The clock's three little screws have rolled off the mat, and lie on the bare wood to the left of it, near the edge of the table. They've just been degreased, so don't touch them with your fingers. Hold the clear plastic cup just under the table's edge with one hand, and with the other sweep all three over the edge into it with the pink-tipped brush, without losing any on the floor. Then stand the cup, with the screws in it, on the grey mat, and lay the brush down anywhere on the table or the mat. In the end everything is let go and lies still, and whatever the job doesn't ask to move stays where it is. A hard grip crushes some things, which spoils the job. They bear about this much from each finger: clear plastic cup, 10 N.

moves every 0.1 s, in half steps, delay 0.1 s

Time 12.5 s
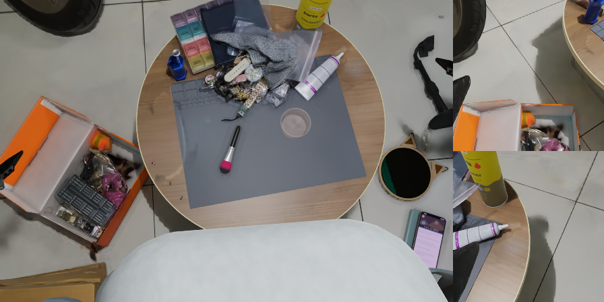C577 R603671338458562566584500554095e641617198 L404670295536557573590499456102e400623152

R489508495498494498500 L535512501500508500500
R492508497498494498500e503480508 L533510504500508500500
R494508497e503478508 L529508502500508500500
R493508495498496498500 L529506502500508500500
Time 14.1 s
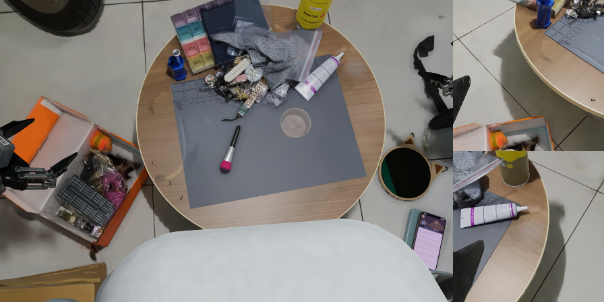C577 R597677335453569556576498565089e642613203 L426677298550557564579499439102e392619159

R491510495497496496500 L533506504502508500500
R489508495498494498500 L533506504502508500500
R491508495498494498500 L529506504500508500500
R494508497498496498500 L529506504500508500500
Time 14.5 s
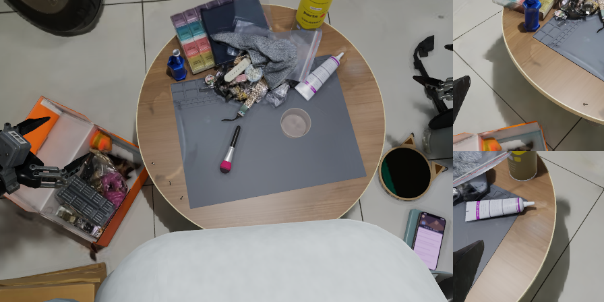C577 R595679334453570553573498568089e643613205 L432678298554557562576499435102e389619162

R494508497498496498500 L529506504502508500500
R491508495497494496500 L531506502502508500500
R491508495497494496500 L531506504500508500500
R489508495498496498500 L533506504500508500500
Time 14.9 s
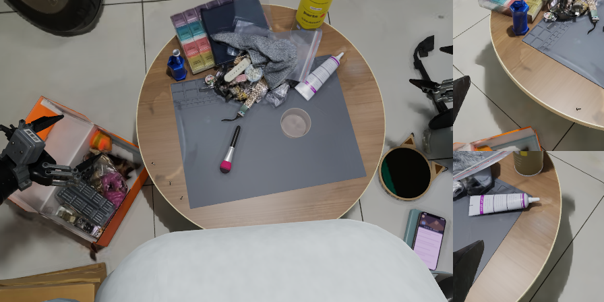C577 R593681333452572550571498570089e643613206 L438680299557557559573499431102e386619166

R489510495498496498500e501510508 L533506504500508500500
R491510495497494496500e503510510 L533508502500508500500
R490506497498494498500 L527506502500506500500
R492506497498496498493 L527506502502506500500
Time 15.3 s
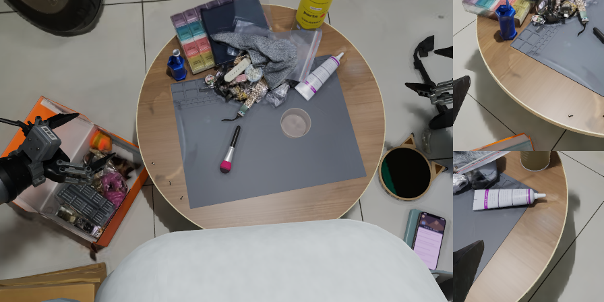C577 R592682332452574548568498573089e644614208 L443681300559558556569499428102e382619170

R493510495498496498493 L531506504502508500500
R491510493498494498495 L533506502500508500500
R489512493496494499500 L533506504500508500500
R491512495495494497500 L533506502500508500500
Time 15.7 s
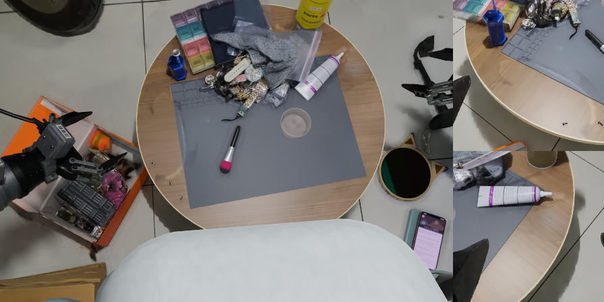C577 R590684331451575545566498575083e644614209 L449682300562557554566500425102e380618174

R493512495497494496500 L531506502500508498500
R491508495498494498500 L531506504502508498500
R491506495 L527506504502508500500
R494508497498496498500 L525508503500508500500
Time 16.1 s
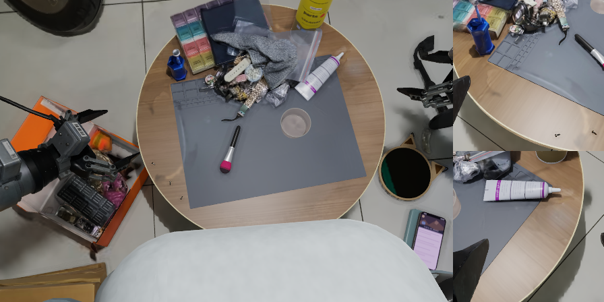C577 R588685330451576542563498578083e645614212 L455684301565557550561499421102e376618180

R493510495497496496500 L527508504500506500500
R491510495497494496500 L529508504500506500500
R489510495498494498500 L531506502500508500500
R489508495498494498500 L533504502500508500500
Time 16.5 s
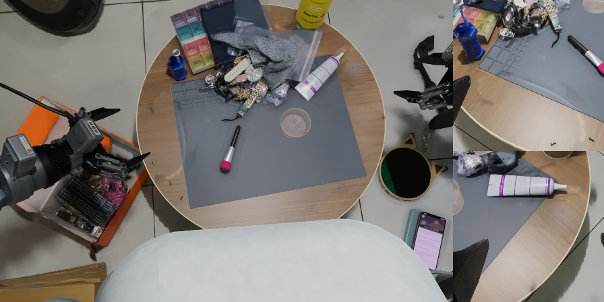C577 R587687330451578539560498580083e645613213 L460686302567557547558499418102e373617187

R491510495497494496500 L531504504502508498500
R491510495498494498500 L533506502502508498500
R491508495 L525508503500506500500
R495508495498496498493 L525506503500506500500
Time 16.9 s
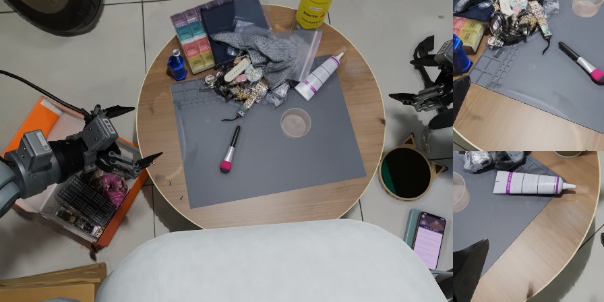C577 R585689329450579536557499582083e645613215 L466687302570557544553500415102e370617194

R493510495497494496493 L527506504500508500500
R489510495497494496494 L529508504500508500500
R491510495497496496500 L527508504500506500500
R491510493496496499500 L529508502500506498500
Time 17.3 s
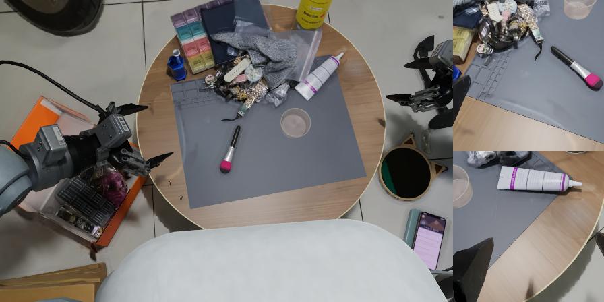C577 R584690328451580534555498584076e645613217 L472688303572557540549500413102e368616202

R489510493496494499500 L529508502500508498500
R491510495497494496500 L529510502500508500500
R494508497 L523508503500506500500
R495504497 L524508501500506500500
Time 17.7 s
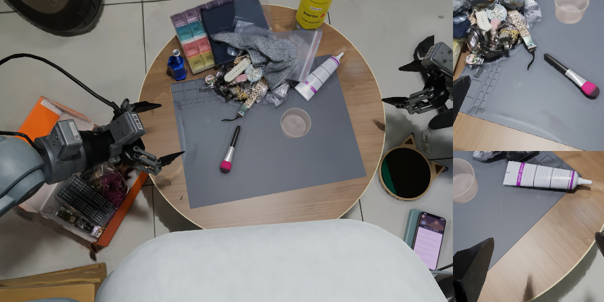C577 R582692327451582530552499586076e646613219 L477690304574557537544500410102e367615211

L527510502500506500500
L531508502498508498500
L529510502498508500500
L527510504500506500500
